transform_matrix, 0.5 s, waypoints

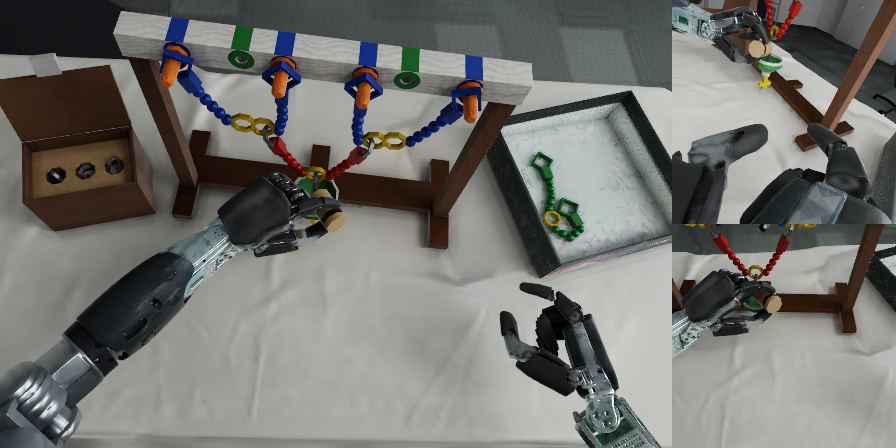R 323 -263 147, 66 72 -21, 75 -61 25, 34, tips 9 14 127, 9 77 144, -2 35 87, -18 32 83, -36 29 82. L 452 -38 122, 24 -95 -21, 23 -16 96, 29, tips -7 8 126, -5 68 144, 4 33 85, 21 31 80, 37 31 78. Camera 154 1 757, 40 -7 -91, -1 -100 7
right matrix: -0.052 0.749 0.660 0.323 0.320 -0.614 0.722 -0.263 0.946 0.249 -0.208 0.147; gripper: 0.034; thumb: 0.009 0.014 0.127; index: 0.009 0.077 0.144; middle: -0.002 0.035 0.087; ring: -0.018 0.032 0.083; little: -0.036 0.029 0.082
left matrix: 0.944 0.230 0.238 0.452 0.278 -0.158 -0.948 -0.038 -0.180 0.960 -0.213 0.122; gripper: 0.029; thumb: -0.007 0.008 0.126; index: -0.005 0.068 0.144; middle: 0.004 0.033 0.085; ring: 0.021 0.031 0.080; little: 0.037 0.031 0.078

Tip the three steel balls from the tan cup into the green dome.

right matrix: -0.053 0.750 0.659 0.323 0.321 -0.613 0.722 -0.263 0.946 0.250 -0.208 0.147; gripper: 0.040; index: 0.009 0.076 0.144
left matrix: 0.909 0.359 0.211 0.455 0.254 -0.078 -0.964 -0.036 -0.329 0.930 -0.162 0.125; gripper: 0.008; thumb: -0.007 0.007 0.126; middle: 0.004 0.034 0.085
